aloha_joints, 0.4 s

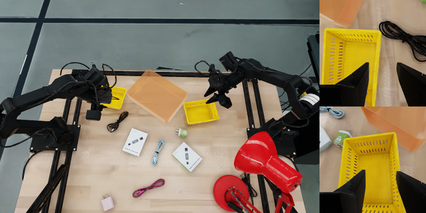R joints -54 88 55 -45 -40 -55, 176 -196 119, -24 63 -74, 97 16 -18, 33. L joints 41 61 44 -51 5 46, 138 268 123, 16 -33 -93, -97 10 -20, 32. Camera -306 21 1031, 43 0 -90, 2 -100 1
[0.711, 1.073, 0.768, -0.891, 0.095, 0.808, 0.40, -0.946, 1.541, 0.967, -0.777, -0.706, -0.968, 0.41]

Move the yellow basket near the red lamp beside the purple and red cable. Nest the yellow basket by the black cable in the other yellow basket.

[0.710, 1.115, 0.789, -0.908, 0.052, 0.838, 0.40, -0.948, 1.600, 1.029, -0.825, -0.676, -0.992, 0.41]
